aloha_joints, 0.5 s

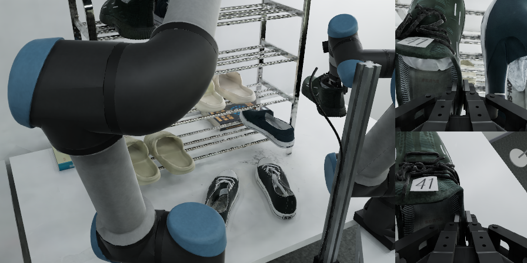R joints -202 -123 139 -134 -108 2, 340 -377 274, 30 -47 -83, -53 -81 26, 5. L joints -215 -110 86 -90 -77 -36, 438 227 571, 46 -4 -88, 6 -99 8, 6. Camera -544 555 787, 79 -37 -49, -42 -91 0
[-3.749, -1.925, 1.497, -1.575, -1.338, -0.637, 0.07, -3.533, -2.146, 2.427, -2.346, -1.892, 0.043, 0.06]

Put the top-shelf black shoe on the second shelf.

[-3.824, -2.096, 1.485, -1.434, -1.483, -0.703, 0.00, -3.533, -2.146, 2.427, -2.346, -1.892, 0.043, 0.00]
